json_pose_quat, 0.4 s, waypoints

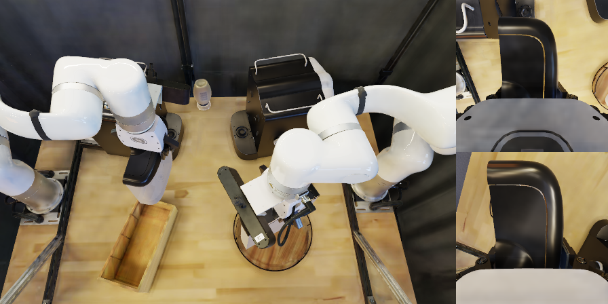R -133 -175 289, -1 -2 -100, 90 44 -2, 67. L 14 131 302, 3 7 -100, -22 -97 -7, 67. Camera -327 -55 1004, 43 -1 -90, -4 -100 0
{"right": {"position": [-0.133, -0.175, 0.289], "rotation": [0.001, 0.530, 0.848, -0.010], "gripper": 0.067}, "left": {"position": [0.014, 0.131, 0.302], "rotation": [0.036, -0.993, 0.111, -0.010], "gripper": 0.067}}

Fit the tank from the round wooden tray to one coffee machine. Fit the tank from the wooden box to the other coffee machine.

{"right": {"position": [-0.122, -0.161, 0.289], "rotation": [0.001, 0.323, 0.946, -0.018], "gripper": 0.040}, "left": {"position": [0.103, 0.106, 0.291], "rotation": [0.050, -0.994, 0.101, -0.005], "gripper": 0.040}}
